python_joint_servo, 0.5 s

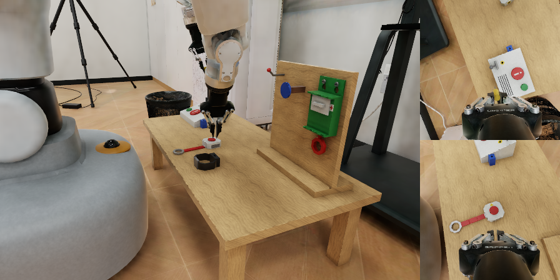R joints 24 55 -94 91 69 -29 -16, 477 -53 279, 12 39 -91, 96 -28 1, 7. L joints -52 -51 111 -84 -29 11 47, 592 284 414, 25 -2 -97, -92 31 -25, 13. Camera 162 -740 559, 37 85 -36, 92 -40 0
right.servo_j([0.422, 0.961, -1.648, 1.590, 1.210, -0.500, -0.277])
right.gripper.move(0.007)
left.servo_j([-0.907, -0.891, 1.943, -1.468, -0.501, 0.201, 0.815])
left.gripper.move(0.013)

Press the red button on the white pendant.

right.servo_j([0.411, 1.039, -1.654, 1.568, 1.351, -0.496, -0.165])
right.gripper.move(0.000)
left.servo_j([-0.797, -0.912, 1.876, -1.603, -0.491, 0.373, 0.709])
left.gripper.move(0.000)
